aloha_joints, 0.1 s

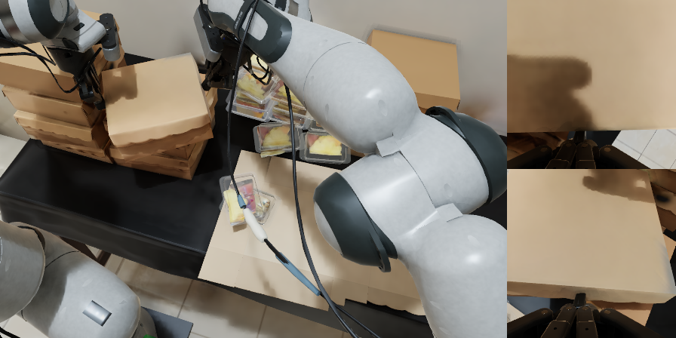R joints 54 45 -22 -68 51 114 -107, 532 300 253, -18 52 -84, 82 54 16, 0. L joints -14 -13 40 -135 4 119 80, 405 500 261, -5 -13 -99, -84 -53 11, 0. Camera -98 -5 954, 53 16 -83, 29 -96 0
[-0.237, -0.231, 0.693, -2.362, 0.067, 2.084, 1.392, 0.00, 0.949, 0.788, -0.377, -1.182, 0.894, 1.996, -1.867, 0.00]

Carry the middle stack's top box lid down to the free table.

[-0.243, -0.234, 0.681, -2.382, 0.056, 2.122, 1.358, 0.00, 0.967, 0.790, -0.383, -1.187, 0.888, 2.025, -1.837, 0.00]
